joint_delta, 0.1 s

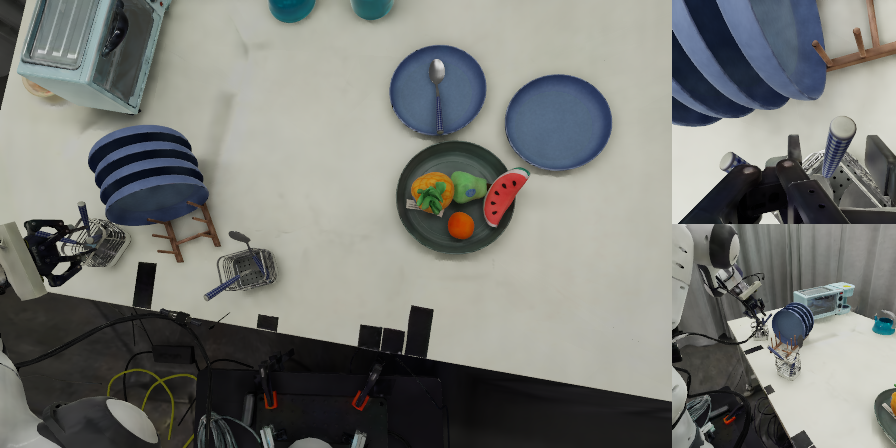R joints 22 34 36 -95 -55 110 -18, 506 447 161, 40 -32 -86, -92 -19 -35, 46. Camera 421 -205 926, 13 15 -98, -2 -99 -15

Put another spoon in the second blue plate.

R488500500479494530488499
